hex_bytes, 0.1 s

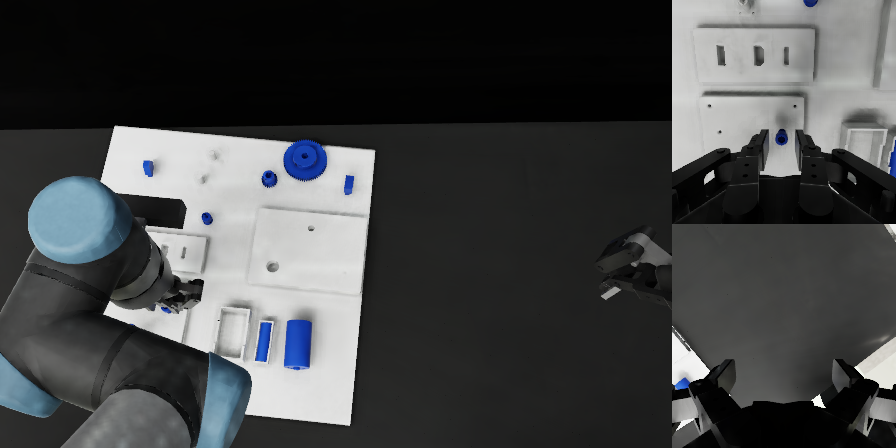R 271 539 117, 2 100 1, 77 -1 -64, 85. L -217 794 199, 0 100 0, 99 0 -10, 25. Camera 848, 0 93 36, 100 0 0

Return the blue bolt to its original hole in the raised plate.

8008008008008008000007FF7FC80A800800800B3C
